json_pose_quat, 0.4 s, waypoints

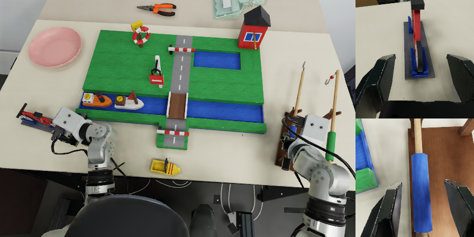R 324 -341 62, 67 -20 -72, -28 -96 1, 44. L 306 327 51, 24 92 -32, 97 -26 -1, 56. Camera 79 -37 660, 42 4 -91, 9 -100 0
{"right": {"position": [0.324, -0.341, 0.062], "rotation": [0.057, 0.918, -0.129, 0.371], "gripper": 0.044}, "left": {"position": [0.306, 0.327, 0.051], "rotation": [0.360, -0.646, -0.490, -0.461], "gripper": 0.056}}

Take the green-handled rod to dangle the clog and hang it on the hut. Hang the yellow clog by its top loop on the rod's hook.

{"right": {"position": [0.292, -0.378, 0.135], "rotation": [0.050, 0.892, -0.114, 0.434], "gripper": 0.045}, "left": {"position": [0.309, 0.282, 0.088], "rotation": [0.227, -0.754, -0.304, -0.536]}}
